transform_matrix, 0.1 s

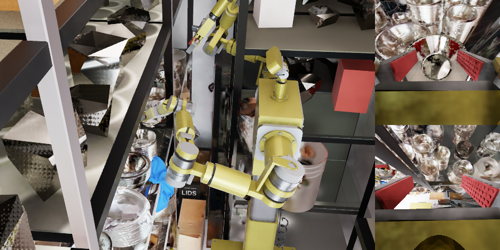R 418 -420 398, 56 1 -83, 0 -100 -1, 83. L 557 -113 184, 41 -65 -64, -85 -53 0, 75. Camera 164 1489 1263, 11 -82 -56, -99 -14 0
right matrix: 0.832 -0.001 0.556 0.418 -0.009 -1.000 0.010 -0.420 0.555 -0.013 -0.831 0.398; gripper: 0.083
left matrix: 0.341 -0.847 0.408 0.557 -0.542 -0.532 -0.651 -0.113 0.768 0.001 -0.641 0.184; gripper: 0.075

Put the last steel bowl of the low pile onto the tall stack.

right matrix: 0.831 -0.001 0.556 0.418 -0.008 -1.000 0.010 -0.420 0.556 -0.013 -0.831 0.398
left matrix: 0.337 -0.851 0.402 0.560 -0.538 -0.525 -0.660 -0.100 0.773 0.006 -0.635 0.194; gripper: 0.083
